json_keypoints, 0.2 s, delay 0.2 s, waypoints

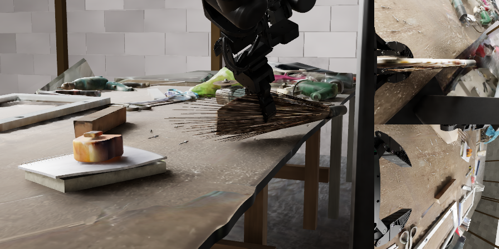R 225 -377 175, 55 61 -58, 81 -57 17, 101. L 81 -8 61, -15 -62 -77, -70 62 -37, 19. Camera -23 1308 243, 21 -96 -16, -98 -21 0
{"right": {"points": [159.2, -450.1, 243.5, 176.3, -343.2, 164.1, 273.6, -411.3, 184.9]}, "left": {"points": [98.3, 65.9, 153.1, 67.4, 3.6, 53.4, 94.5, -20.5, 67.6]}}

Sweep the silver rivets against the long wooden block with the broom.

{"right": {"points": [159.8, -450.4, 243.6, 177.1, -343.6, 164.2, 274.1, -411.3, 185.2]}, "left": {"points": [95.3, 67.0, 147.4, 70.8, -1.2, 51.3, 84.7, -13.6, 58.6]}}
